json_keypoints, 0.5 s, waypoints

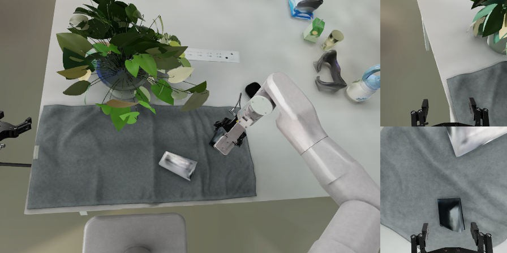R 425 -295 72, -7 13 -99, 68 73 5, 70. L 458 338 119, 77 -22 -60, -25 -97 4, 70. Camera 147 -1 860, 36 -20 -91, -7 -98 19
{"right": {"points": [433.8, -310.5, 190.4, 394.3, -327.6, 69.7, 455.4, -261.7, 73.8]}, "left": {"points": [365.4, 364.6, 190.5, 446.8, 294.4, 120.8, 469.0, 381.5, 117.1]}}

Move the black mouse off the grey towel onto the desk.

{"right": {"points": [434.0, -292.4, 186.6, 396.0, -320.7, 67.5, 449.1, -248.0, 67.3]}}
